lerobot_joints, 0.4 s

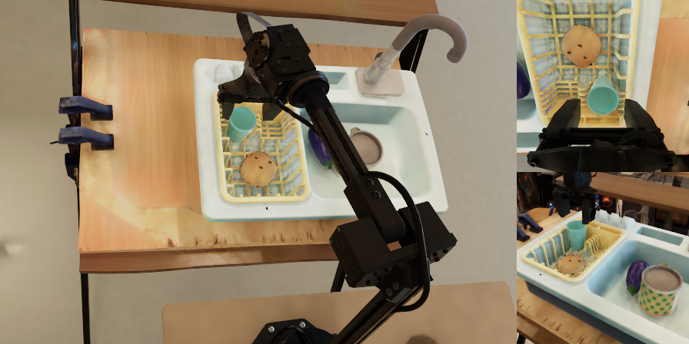R joints 10 12 -3 -2 78 13, 353 51 130, 1 0 -100, 5 100 0, 50. Camera 11 253 757, 35 -29 -89, -15 -96 25
{"j1.pos": 10.1, "j2.pos": 11.5, "j3.pos": -2.5, "j4.pos": -2.2, "j5.pos": 78.1, "j6.pos": 12.7, "grip.pos": 100}

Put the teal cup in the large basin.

{"j1.pos": 10.4, "j2.pos": 11.2, "j3.pos": -1.8, "j4.pos": -1.7, "j5.pos": 78.0, "j6.pos": 13.1, "grip.pos": 100}
